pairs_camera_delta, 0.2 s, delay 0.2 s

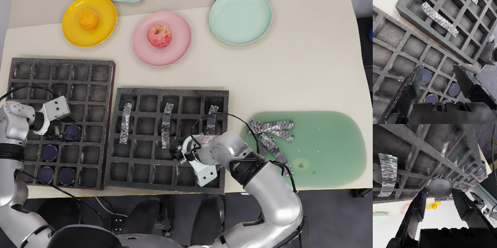R -14 59 779, -37 4 93, -82 46 -34, 48. L -308 15 845, 58 20 79, 39 78 -49, 58. Camera 867, -16 -22 -96

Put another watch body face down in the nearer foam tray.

R: position x=+10 y=+4 z=+13 rotation rx=+4.0 ry=+14.0 rz=-9.2 grip=-11 | L: position x=-40 y=-2 z=+23 rotation rx=-3.0 ry=-20.7 rz=-3.6 grip=+1
